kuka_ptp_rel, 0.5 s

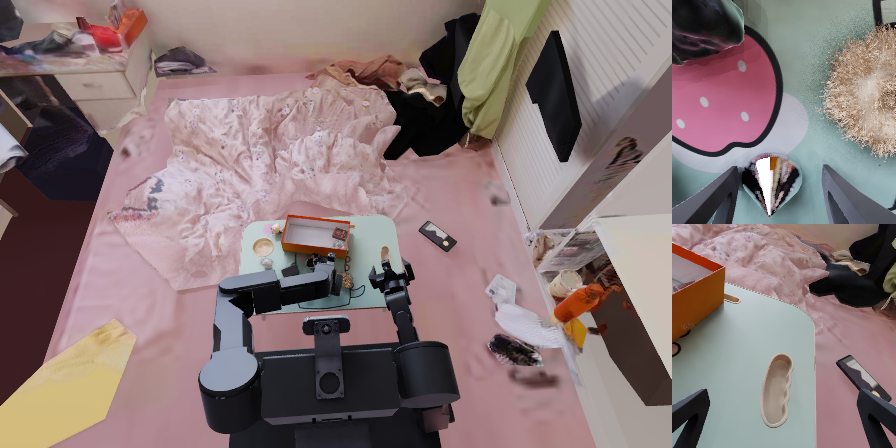R joints 4 11 5 -106 6 2 31, 442 -222 101, 94 1 -34, 12 -95 29, 99. L joints 53 -10 -90 86 74 62 -64, 398 -8 13, 6 -4 -100, -25 -97 2, 53. Camera -150 -9 1304, 54 -3 -84, -7 -100 -1

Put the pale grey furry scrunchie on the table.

L: PTP_REL {A1 5.22, A2 -0.88, A3 0.47, A4 4.99, A5 0.45, A6 3.45, A7 -4.79}
L: GRIP(53.6)
